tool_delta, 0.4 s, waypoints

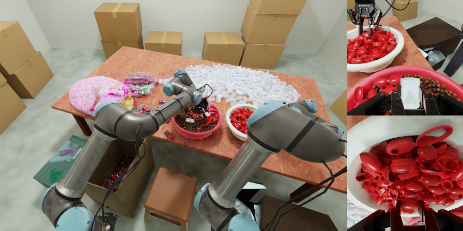R 516 815 757, -55 72 42, -61 0 -79, 36. L 210 801 770, 56 71 -43, -61 0 -79, 35. Camera 952, 0 73 69, 100 0 0

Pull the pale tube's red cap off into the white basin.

R500500501500499500519 L489500511500500476481
